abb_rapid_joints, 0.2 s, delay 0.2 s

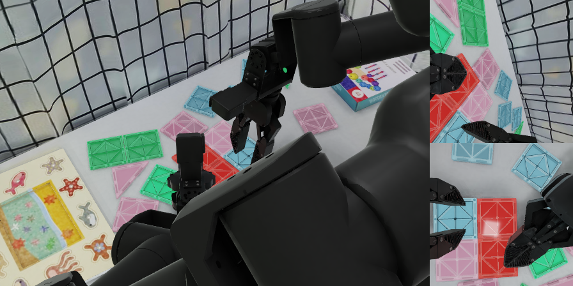R joints -54 -31 80 -100 6 54 62, 416 -49 28, -3 19 -98, 99 17 0, 41. L joints -34 43 -85 -94 54 -5 28, 467 51 21, 77 -44 -46, -50 -87 0, 0. Camera -108 381 872, 53 -36 -77, -56 -83 0
T_ROB_R: MoveAbsJ [-54.0,-31.0,79.9,-99.8,6.3,54.2,62.5], vmax, fine, tool0;
T_ROB_R: g_MoveTo 40.7;
T_ROB_L: MoveAbsJ [-34.5,43.2,-84.9,-94.4,53.9,-5.0,28.3], vmax, fine, tool0;
T_ROB_L: g_MoveTo 0.0;

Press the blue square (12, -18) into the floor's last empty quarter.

T_ROB_R: MoveAbsJ [-53.4,-30.8,80.1,-98.9,6.3,53.3,61.9], vmax, fine, tool0;
T_ROB_R: g_MoveTo 40.2;
